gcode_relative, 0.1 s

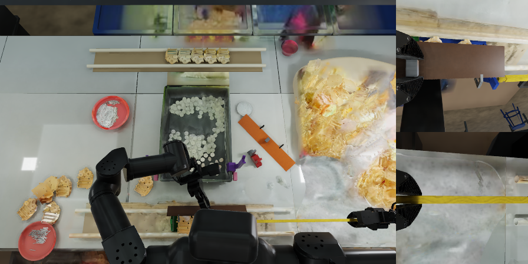R 136 -623 95, 0 26 -97, 100 1 0, 12. L 186 15 115, -64 -39 -66, -72 0 70, 26. Camera 74 59 1389, 35 0 -94, 0 -100 0

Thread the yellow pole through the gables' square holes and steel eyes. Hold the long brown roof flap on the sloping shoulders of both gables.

T1 G91 G1 X0.0 Y0.0 Z0.0 A0.0 B0.0 C0.0 S0.0
T2 G91 G1 X-0.1 Y0.5 Z-0.7 A0.0 B0.0 C0.0 S0.0
